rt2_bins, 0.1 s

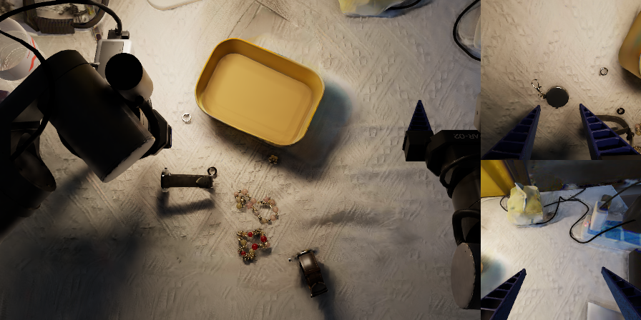R 439 -223 91, 81 11 -58, 14 -99 0, 103. L 345 198 43, 14 2 -99, 11 -99 0, 57. Camera 184 28 1011, 16 2 -99, 14 -99 0

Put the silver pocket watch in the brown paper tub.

0 128 128 128 128 128 128 0 128 128 127 128 128 134 116
